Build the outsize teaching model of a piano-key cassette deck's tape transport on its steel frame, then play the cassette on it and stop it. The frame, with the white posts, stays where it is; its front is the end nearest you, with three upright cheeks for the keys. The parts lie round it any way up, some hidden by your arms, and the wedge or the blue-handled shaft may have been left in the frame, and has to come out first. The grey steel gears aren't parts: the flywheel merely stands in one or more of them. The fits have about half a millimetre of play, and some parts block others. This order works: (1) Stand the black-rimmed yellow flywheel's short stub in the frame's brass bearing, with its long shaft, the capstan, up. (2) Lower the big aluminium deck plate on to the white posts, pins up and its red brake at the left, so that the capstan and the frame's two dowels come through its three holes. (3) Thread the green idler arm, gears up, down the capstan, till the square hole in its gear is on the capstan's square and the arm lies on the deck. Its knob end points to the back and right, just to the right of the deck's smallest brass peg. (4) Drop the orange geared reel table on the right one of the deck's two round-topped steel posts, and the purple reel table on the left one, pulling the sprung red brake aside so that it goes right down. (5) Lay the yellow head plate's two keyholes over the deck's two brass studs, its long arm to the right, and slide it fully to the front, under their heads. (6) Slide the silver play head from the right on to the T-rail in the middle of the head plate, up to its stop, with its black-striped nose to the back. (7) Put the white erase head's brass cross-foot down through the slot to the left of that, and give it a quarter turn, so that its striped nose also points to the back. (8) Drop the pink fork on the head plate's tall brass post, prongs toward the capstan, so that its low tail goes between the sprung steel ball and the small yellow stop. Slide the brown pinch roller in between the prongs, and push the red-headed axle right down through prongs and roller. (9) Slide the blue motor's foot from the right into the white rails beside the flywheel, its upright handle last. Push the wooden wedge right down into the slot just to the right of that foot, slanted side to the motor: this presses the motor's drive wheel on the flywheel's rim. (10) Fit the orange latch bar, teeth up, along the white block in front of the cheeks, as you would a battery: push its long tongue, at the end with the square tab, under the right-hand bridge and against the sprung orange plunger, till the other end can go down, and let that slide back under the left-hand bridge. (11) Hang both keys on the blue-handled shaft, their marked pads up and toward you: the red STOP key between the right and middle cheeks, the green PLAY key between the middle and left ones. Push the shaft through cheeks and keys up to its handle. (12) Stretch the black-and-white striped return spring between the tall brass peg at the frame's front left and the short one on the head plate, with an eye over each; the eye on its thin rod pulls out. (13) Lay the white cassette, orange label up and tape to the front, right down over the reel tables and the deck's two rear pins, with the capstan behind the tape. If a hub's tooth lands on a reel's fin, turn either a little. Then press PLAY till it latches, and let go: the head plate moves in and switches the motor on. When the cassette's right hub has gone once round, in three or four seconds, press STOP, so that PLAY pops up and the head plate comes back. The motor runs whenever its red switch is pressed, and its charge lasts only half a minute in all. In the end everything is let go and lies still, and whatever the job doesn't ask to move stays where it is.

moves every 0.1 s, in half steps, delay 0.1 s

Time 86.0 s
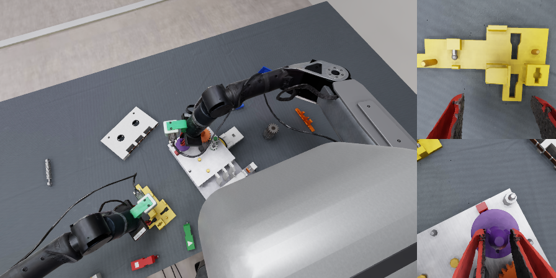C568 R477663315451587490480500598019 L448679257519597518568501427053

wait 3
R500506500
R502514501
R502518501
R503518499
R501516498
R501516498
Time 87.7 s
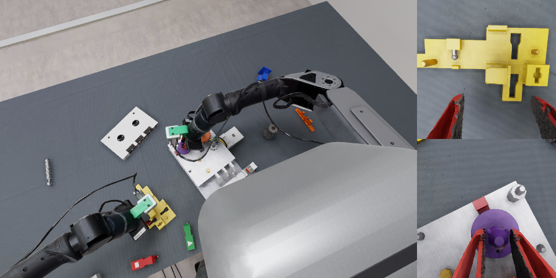C568 R477671314452587491480500598019 L448679257519597518568501427053

R502506501
R500506500
R502506501
R502506501
R500506500
R500506500
R502506501500500500514
R502506501500500500514
R500506500500500500511
hold
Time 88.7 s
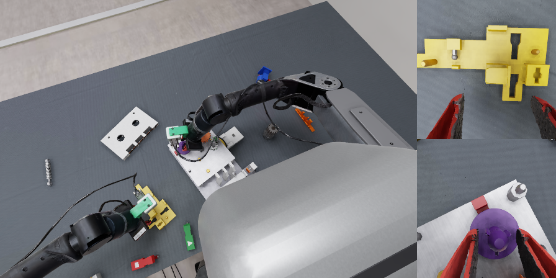C568 R477673315452587491480500598031 L448679257519597518568501427053

R499496502
R499496502
R500496500
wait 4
R504484502 L508496518
R509470504 L514494538500502500500
R522458505500502500500 L532488574500506500472
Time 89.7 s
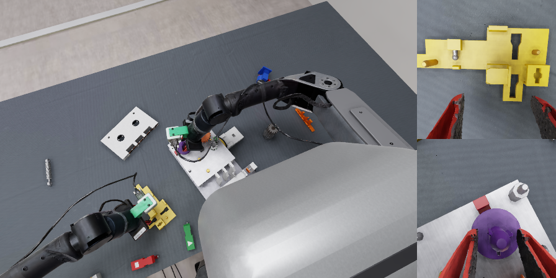C568 R477672314452587490480500598031 L449678258518597518568501426053

R537454511 L543484600500506500472
R575462512502510496500 L556480621503508499484
R603468513503518493500 L560480627501508498500
R630478515504522491500 L559478629501508498500
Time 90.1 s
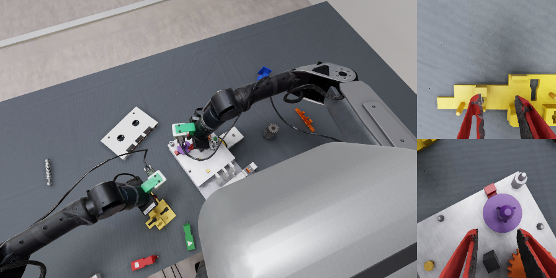C568 R485664313452587491484501599031 L455676276519597517566501425026

R640480517504522491500 L559478629503510499500
R645484517504524491500 L557480617502510501500
R646484518504524491500 L554480609500508500500
R646486513504524491500 L544484581500506500500
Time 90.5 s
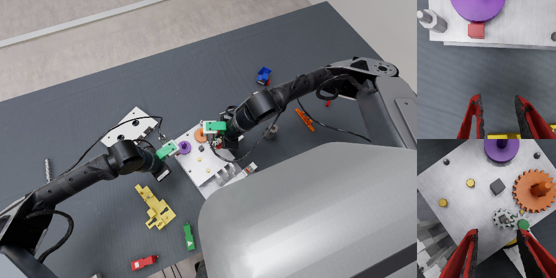C568 R510661313457590498497501600031 L464672299520597517563500422026

R648486514502526490500 L532488559
R646484513502526490500 L519494527
R648484514504528491500 L508498512
R647484511504528491500 L506498502
